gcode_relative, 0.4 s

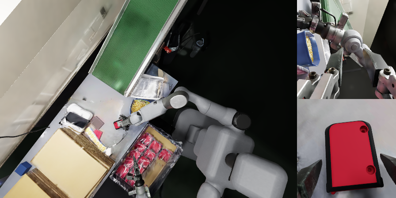R 679 122 37, 42 39 -82, 67 -74 0, 87. L 471 270 261, 55 -83 7, -18 -3 98, 30. Camera 499 -93 1322, 3 -6 -100, -93 -37 0

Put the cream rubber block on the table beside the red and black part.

T1 G91 G1 X-23.6 Y-31.1 Z54.9 A-0.9 B0.9 C3.7 S88.2
T2 G91 G1 X0.0 Y0.0 Z0.0 A0.0 B0.0 C0.0 S30.4
